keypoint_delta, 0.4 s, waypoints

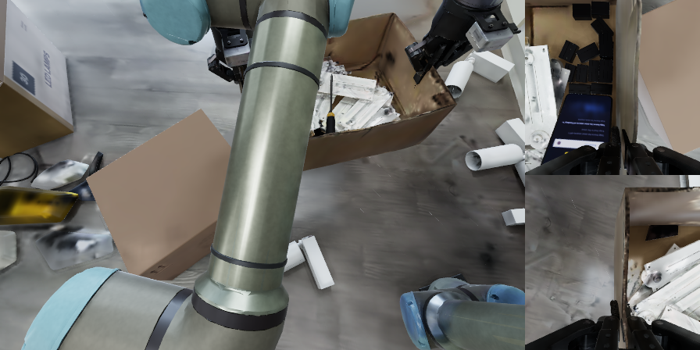R 309 444 406, 0 100 -1, -98 0 -18, 5. L -75 441 405, 0 100 0, -98 0 -19, 5. Camera 862, -7 92 39, 100 8 0

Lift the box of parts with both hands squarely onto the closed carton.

R491493499495499499504499500 L491491494505500502495500500
